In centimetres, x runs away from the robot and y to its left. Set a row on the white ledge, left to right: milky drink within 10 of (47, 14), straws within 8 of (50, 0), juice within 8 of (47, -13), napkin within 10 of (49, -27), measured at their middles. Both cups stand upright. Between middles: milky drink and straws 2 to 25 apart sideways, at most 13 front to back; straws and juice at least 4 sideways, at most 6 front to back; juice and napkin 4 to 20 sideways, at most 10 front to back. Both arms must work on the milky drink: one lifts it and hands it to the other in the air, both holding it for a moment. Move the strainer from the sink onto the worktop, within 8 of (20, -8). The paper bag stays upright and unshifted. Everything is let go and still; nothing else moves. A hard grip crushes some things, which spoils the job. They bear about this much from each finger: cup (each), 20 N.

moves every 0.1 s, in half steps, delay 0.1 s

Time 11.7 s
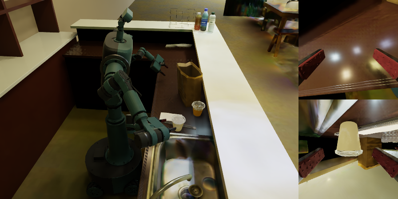C535 R538721501581529551446500584086e512658410 L539717672573569500469533411086e432712693 E500543

R554522545
R542516530
R529510520
R519504513
R508504506500500500495
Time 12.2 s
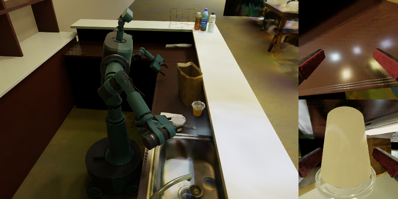C535 R547724508582529550448500585086e517663418 L539717672573569500469533411086e431712693 E500543

R502500502500500500495
R500500500500500500495
R500500500500500500495
R500500500500500500495
R500502500500500500495
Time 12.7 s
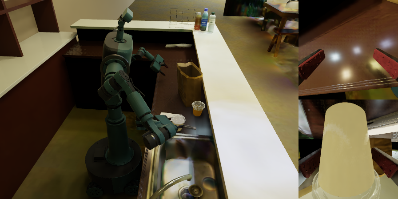C535 R548724508582529550448500585078e518663418 L539717672573569500469533411086e431712693 E500543

R500502500498500500495
R500500500500500500495
R500500500500500500495
R500500500500500500495
R500500500500500500495
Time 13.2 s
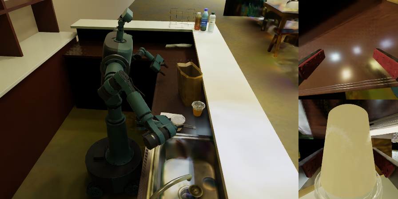C535 R548724508582529550448500585075e518663418 L539717672573569500469533411086e431712693 E500543

R500500500500500500507
hold
hold
hold
R500490500 L504496492498504502500
R502480502500498500500 L507492484496508504500
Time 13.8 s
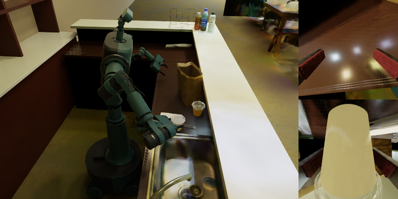C535 R547723509581529551447500585075e518660417 L539717670572570498467531411086e436711695 E500543

R502458508500494500500 L514480469492518507500
R501442510500490500500 L521470455487526511500
R499416524500478500500 L525464447485528513500
R493398540500468500500 L527462446485530513500
R490392556500458498500 L528454442485534511500
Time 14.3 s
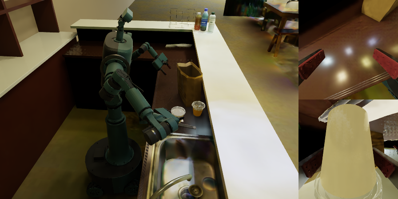C535 R547705515571530564433499575075e518645413 L543710659561575474445516418086e453706703 E500543

R486396565500450498500 L526448440483534511500
R491402576500456498500 L524438433479536509500
R493408584500464498500 L525430427476538506500
R494414592500470498500 L521420427472538502500
R496418596500474498500 L514412431470536498500
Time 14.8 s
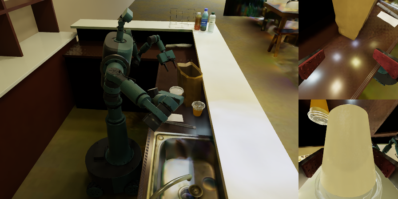C535 R543681536542530586410499544075e518619414 L549694640539570441419496442086e476697707 E500543

R496422600500478498500 L504406438470530492500
R498426602500480498500 L495402444469524486500
R500428604500482498500 L487402447467520480500
R500428604500484498500 L483400451467516478500
R500434608500484500500 L479408445465520480500
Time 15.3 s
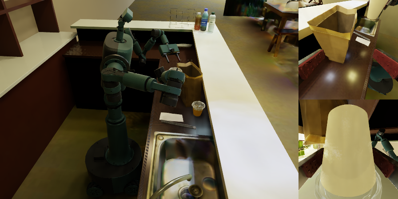C535 R543661563526530592404499527074e526603435 L548667624530544415407495464086e486695702 E500543

R502440610500484498500 L478416437463524480500
R504458600500486498500 L480446437471524486500
R505474590500488498500 L481470439476526493500
R502488562500490500500 L486486457484518495500
R502496538500494500500 L492496473492510498500
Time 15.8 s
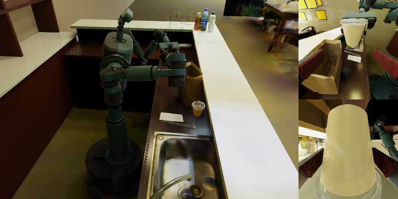C535 R543651588514529595401500515075e530597454 L543654609514517403401500486086e489699691 E500543

R501500518 L497500488496506500500
R500500504
hold
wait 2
L501504486
L502506472
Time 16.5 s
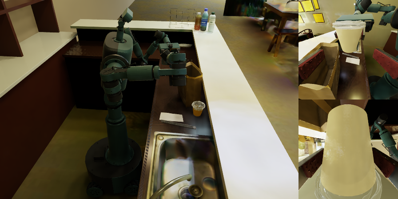C535 R544651590513530595401500514075e531598457 L542654606512516402401501488086e490700687 E500543

L505508442500500500495
L509512416500500500495
L507512424
L506508440
L507506458
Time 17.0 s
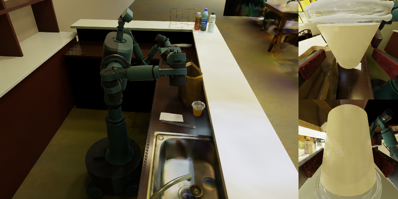C535 R544651590513530595401500514075e531598457 L544657589512516402401501488082e492702678 E500543

L504504472
L501502486500500500495
L498500496500500500495
L500500500500500500495
L500500500500500500495
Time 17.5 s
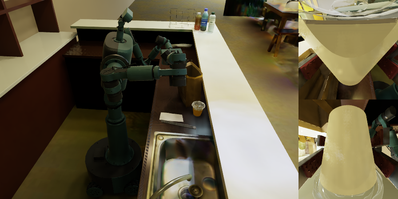C535 R544651590514530594401499515075e531598457 L545657585513515402401501487077e492702675 E500543

L498502498500500500495
L498502498500500500495
L500500500500500502495
L500500500500500502495
L498500500500502500495
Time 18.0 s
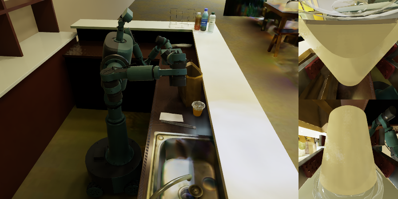C535 R544652590514530594401499515075e531598457 L545657585513515402401501487069e492702675 E500543

L500500500500502500495
L500502500500500500495
L500502500500500500495
L500500498500500500495
L500500498500500500507
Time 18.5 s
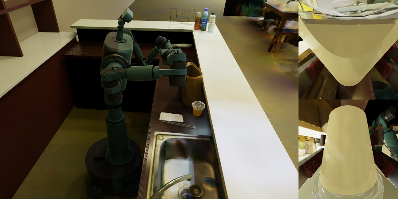C535 R545651590514530594401500514075e531598457 L545657585512515402401501488066e492702675 E500543

hold
hold
hold
hold
R500500500500500500514
R500500500500500500512
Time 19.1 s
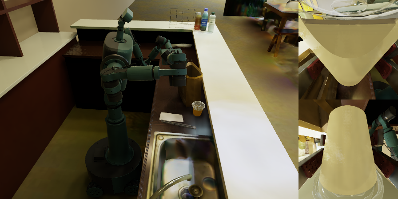C535 R545651590514529595401500515082e531598456 L545658585512516402401500488066e492702675 E500543

hold
hold
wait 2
R499498488
R495496476
R493496447
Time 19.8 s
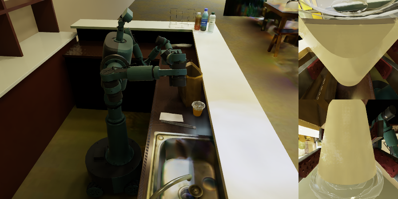C535 R544650588514529595401500514086e530597453 L544658585512516402401500488066e492702675 E500543

R493496423
R506532410480498501495 L514496503
R514568403460494499495 L528490506
R524588411452494499495 L562484500500498500500
R529602424448494501495 L591482494
